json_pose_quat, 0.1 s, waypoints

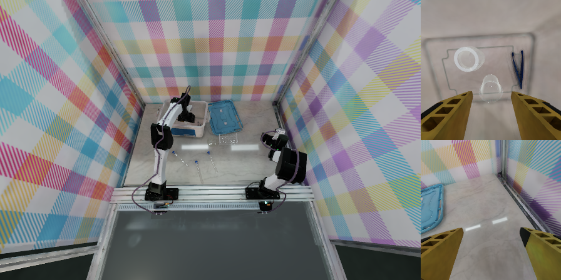R 366 -419 86, 88 -15 -45, -23 -96 -13, 93. L 501 171 94, 21 -5 -98, -17 -98 2, 59. Camera -173 -3 963, 51 1 -86, -1 -100 -2
{"right": {"position": [0.366, -0.419, 0.086], "rotation": [0.008, 0.840, -0.132, 0.526], "gripper": 0.093}, "left": {"position": [0.501, 0.171, 0.094], "rotation": [0.018, 0.991, -0.086, 0.105], "gripper": 0.059}}

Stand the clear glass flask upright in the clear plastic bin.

{"right": {"rotation": [0.007, 0.840, -0.131, 0.526]}, "left": {"position": [0.511, 0.151, 0.154], "rotation": [0.030, 0.984, -0.073, 0.159], "gripper": 0.058}}
